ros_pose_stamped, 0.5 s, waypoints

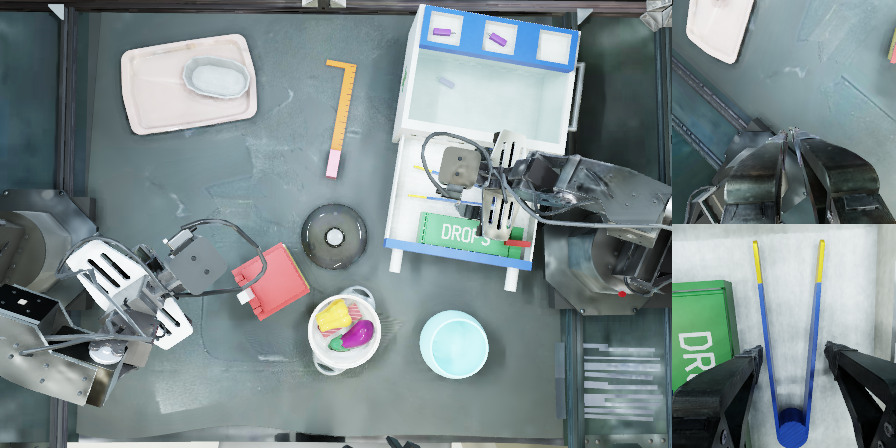R 99 -221 86, 8 34 -94, 98 -20 1, 46. L -2 220 221, 48 10 -87, -70 -56 -45, 0. Camera 1 -1 861, 6 -3 -100, 0 -100 3
right_pose: {position: {x: 0.0995, y: -0.2213, z: 0.0857}, orientation: {x: -0.762, y: -0.622, z: -0.140, w: 0.108}}
right_gripper: {position: 0.0463}
left_pose: {position: {x: -0.0018, y: 0.2204, z: 0.2211}, orientation: {x: -0.861, y: 0.442, z: -0.195, w: 0.161}}
left_gripper: {position: 0.0000}

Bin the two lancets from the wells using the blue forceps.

right_pose: {position: {x: 0.0958, y: -0.2265, z: 0.0810}, orientation: {x: -0.764, y: -0.622, z: -0.135, w: 0.106}}
right_gripper: {position: 0.0461}
left_pose: {position: {x: -0.0018, y: 0.2206, z: 0.2213}, orientation: {x: -0.859, y: 0.445, z: -0.194, w: 0.161}}
